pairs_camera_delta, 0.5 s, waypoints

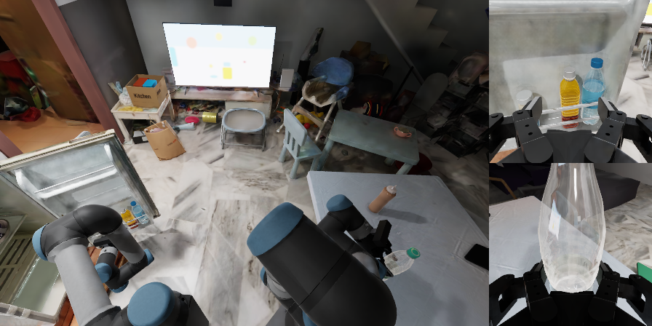R 508 355 735, 65 76 2, -62 55 -56, 56. L -714 378 1183, -28 -41 87, 96 -21 21, 68. Camera 1678, 3 -69 -72

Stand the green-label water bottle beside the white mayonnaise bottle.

R: position x=-89 y=-82 z=+104 rotation rx=+4.5 ry=-27.6 rz=-16.4 grip=-40 | L: position x=-2 y=-2 z=-2 rotation rx=+0.2 ry=-0.2 rz=+0.1 grip=-1
